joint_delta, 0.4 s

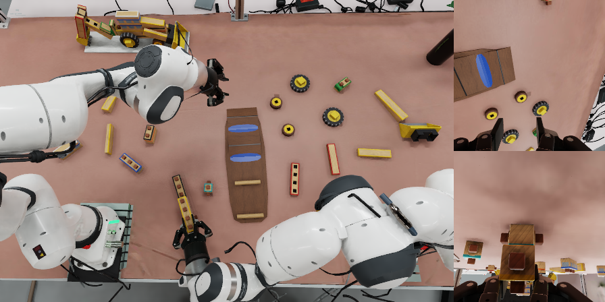R joints 89 52 20 -90 -86 105 -45, 20 190 64, 81 30 -51, -35 94 0, 32. L joints -55 -2 8 -135 -9 165 -124, 422 55 289, 34 -43 -84, 93 -1 38, 44. Camera -49 27 1057, 31 3 -95, 0 -100 -3

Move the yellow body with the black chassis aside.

R498510502509507504495468
